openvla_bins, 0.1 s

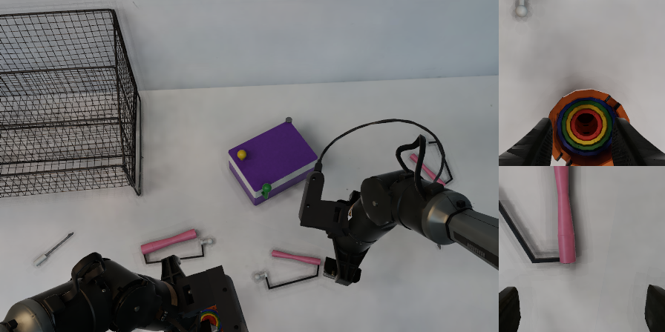R 139 137 768, -16 46 87, 25 -84 48, 73. L -65 214 677, 33 38 87, 27 84 -47, 33. Camera 783, 0 -49 -87

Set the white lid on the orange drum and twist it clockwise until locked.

126 126 127 148 121 130 192 124 125 125 129 125 123 83
